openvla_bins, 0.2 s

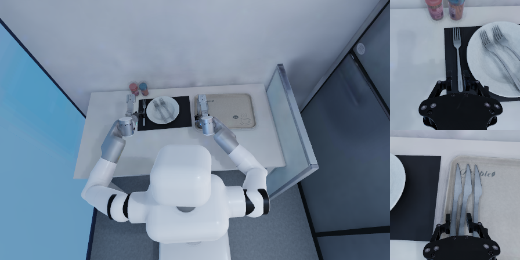R 36 -91 1302, -11 -28 95, 99 -15 7, 31. L -333 -99 1254, -3 -34 94, 100 -4 1, 21. Camera 1165, -1 -47 -88

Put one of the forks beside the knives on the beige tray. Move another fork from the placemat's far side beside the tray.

90 119 127 127 121 114 116 131 133 136 125 127 126 75
